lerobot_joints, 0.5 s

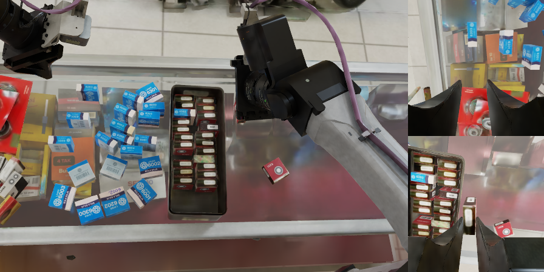R joints 26 89 75 -46 10 18, 333 -168 148, 52 7 -85, 10 -99 -2, 15. L joints -11 124 117 -78 33 79, 413 167 129, -2 -55 -83, -100 3 1, 30. Camera -4 12 853, 36 -14 -92, -5 -99 13
{"right_j1.pos": 26.0, "right_j2.pos": 89.2, "right_j3.pos": 75.1, "right_j4.pos": -45.7, "right_j5.pos": 9.6, "right_j6.pos": 18.2, "right_grip.pos": 17, "left_j1.pos": -10.7, "left_j2.pos": 124.0, "left_j3.pos": 117.3, "left_j4.pos": -78.1, "left_j5.pos": 33.1, "left_j6.pos": 79.3, "left_grip.pos": 34}

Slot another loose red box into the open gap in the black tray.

{"right_j1.pos": 29.5, "right_j2.pos": 91.2, "right_j3.pos": 77.2, "right_j4.pos": -47.5, "right_j5.pos": -12.9, "right_j6.pos": -21.5, "right_grip.pos": 0, "left_j1.pos": -10.7, "left_j2.pos": 124.0, "left_j3.pos": 117.3, "left_j4.pos": -78.1, "left_j5.pos": 33.1, "left_j6.pos": 79.3, "left_grip.pos": 35}
